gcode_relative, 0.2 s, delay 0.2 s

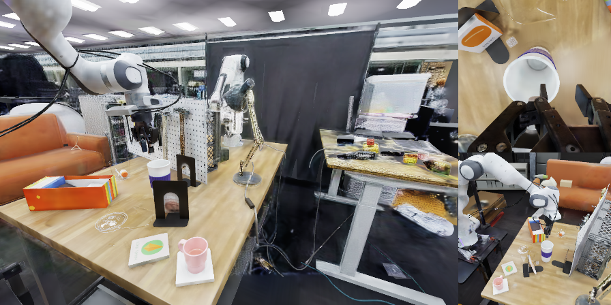R 626 159 214, 1 -10 -100, 3 99 -10, 40. Camera 143 -470 444, 84 45 -31, 48 -88 3

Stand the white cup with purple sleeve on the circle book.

G91 G1 X1.9 Y-1.1 Z-1.8 A0.0 B0.0 C0.0 S40.0
